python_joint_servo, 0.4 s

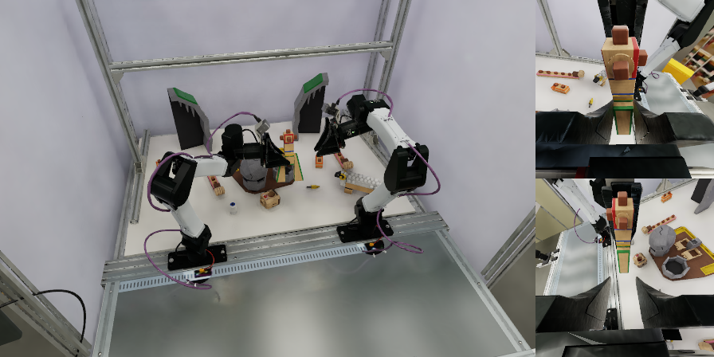R joints 3 65 70 -78 -71 -55, 168 -149 281, 4 95 -31, 95 -14 -28, 46. L joints -41 77 42 39 57 -20, 176 -39 254, -13 -99 3, -95 13 29, 31. Camera -687 178 999, 72 -13 -69, -18 -98 0
right.servo_j([0.052, 1.143, 1.219, -1.354, -1.233, -0.961])
right.gripper.move(0.046)
left.servo_j([-0.717, 1.341, 0.739, 0.673, 0.996, -0.342])
left.gripper.move(0.031)

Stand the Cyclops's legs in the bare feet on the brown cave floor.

right.servo_j([0.052, 1.147, 1.219, -1.355, -1.234, -0.963])
right.gripper.move(0.047)
left.servo_j([-0.604, 1.494, 0.909, 0.650, 1.040, -0.253])
left.gripper.move(0.000)
